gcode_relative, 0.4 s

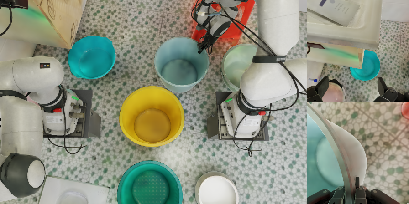R 414 -298 221, -17 26 -95, 48 -82 -32, 14. L 244 475 824, 49 1 -87, -1 -100 -2, 89. Camera -274 -15 1457, 27 1 -96, 1 -100 0

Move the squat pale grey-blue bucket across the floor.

T1 G91 G1 X-0.1 Y0.2 Z-18.4 A-0.6 B-0.3 C0.0 S0.0
